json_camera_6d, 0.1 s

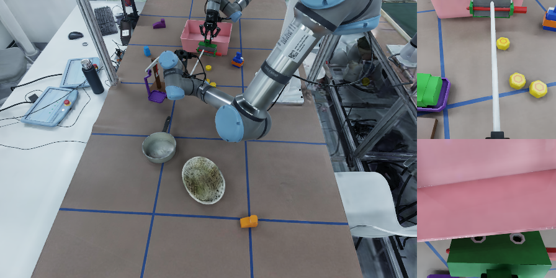R -5 -609 1537, -18 95 27, 95 23 -20, 29. L -115 -316 1322, 17 4 99, 96 22 -17, 15. Camera 1015, 0 -59 -81
{"right": {"position": [-0.005, -0.609, 1.537], "rotation": [0.253, -0.225, 0.941, 0.951, 0.235, -0.199], "gripper": 0.029}, "left": {"position": [-0.115, -0.316, 1.322], "rotation": [0.227, -0.974, 0.002, 0.959, 0.223, -0.172], "gripper": 0.015}}

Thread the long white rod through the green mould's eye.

{"right": {"position": [-0.005, -0.609, 1.537], "rotation": [0.252, -0.227, 0.941, 0.952, 0.235, -0.198], "gripper": 0.000}, "left": {"position": [-0.119, -0.360, 1.341], "rotation": [0.272, -0.962, -0.005, 0.943, 0.268, -0.198], "gripper": 0.000}}
